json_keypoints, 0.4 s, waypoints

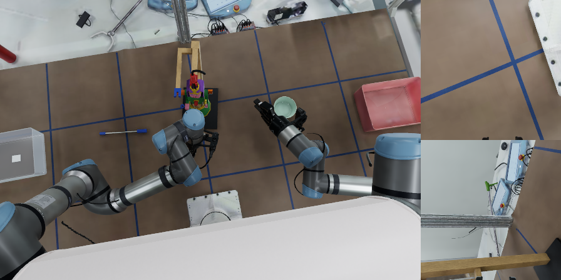R 449 -252 342, 85 38 -36, -32 -17 -93, 31. L 324 46 189, -23 11 -97, -89 37 26, 31. Camera 155 -8 1347, 18 -3 -98, -18 -98 -1
{"right": {"points": [346.4, -298.1, 385.2, 456.7, -247.9, 366.0, 440.6, -256.5, 318.6]}, "left": {"points": [352.3, 33.0, 305.3, 301.8, 55.8, 195.9, 346.9, 37.1, 182.9]}}

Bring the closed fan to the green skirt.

{"right": {"points": [346.4, -298.0, 386.0, 456.7, -247.9, 366.8, 440.5, -256.5, 319.1]}, "left": {"points": [298.4, 148.3, 191.1, 243.0, 168.0, 83.5, 281.6, 138.9, 70.0]}}
